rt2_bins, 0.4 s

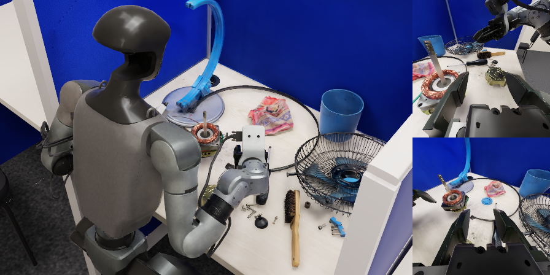R 246 -131 141, 68 64 -34, 67 -74 -5, 41. L 168 1 113, 35 -93 -15, -94 -35 -2, 66. Camera -477 -667 992, 54 50 -67, 68 -73 0

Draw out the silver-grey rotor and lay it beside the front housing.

0 123 167 119 137 107 154 130 146 157 137 109 121 143 49
